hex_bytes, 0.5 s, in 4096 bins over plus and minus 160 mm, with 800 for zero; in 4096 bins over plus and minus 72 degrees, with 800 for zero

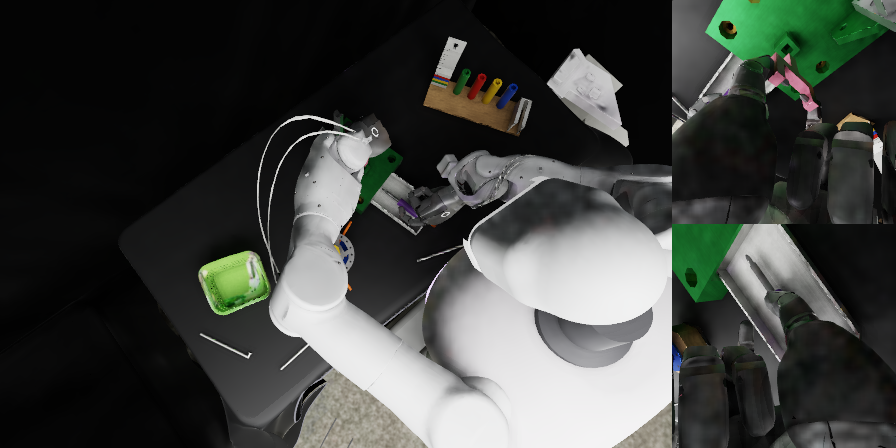R 171 1146 288, -63 66 40, 58 6 81, 28, tips -43 -78 195, -41 -115 196, -22 -78 94, -2 -80 88, 17 -86 79. L 58 1052 383, -21 97 16, 61 0 79, 55, tips -57 65 193, -58 134 194, -27 82 91, -7 83 86, 12 89 76. Camera 1208, -1 98 20, 100 1 0

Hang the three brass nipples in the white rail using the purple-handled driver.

7288348B07E5806823B59800800800800800800800800800800800800800800800800800800800800800DD2800800800800800800800800800800800800800800800
